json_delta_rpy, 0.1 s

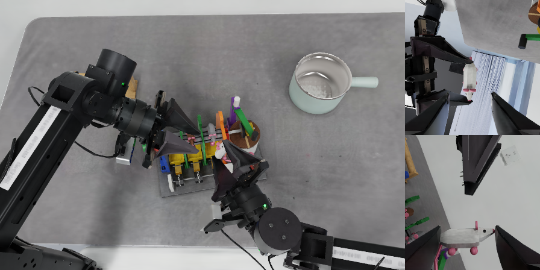R 223 -15 290, 89 46 -5, 24 -38 89, 51. L 239 40 312, -17 -86 -49, 96 -3 -27, 37. Camera -1 2 866, 41 4 -91, 2 -100 -3

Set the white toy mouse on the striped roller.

{"right": {"position": {"x": 0.2, "y": -0.5, "z": 0.4}, "grip": 0.50}, "left": {"position": {"x": -2.0, "y": -6.6, "z": -3.7}, "rotation": {"roll": -0.2, "pitch": -0.3, "yaw": 0.0}, "grip": 0.35}}
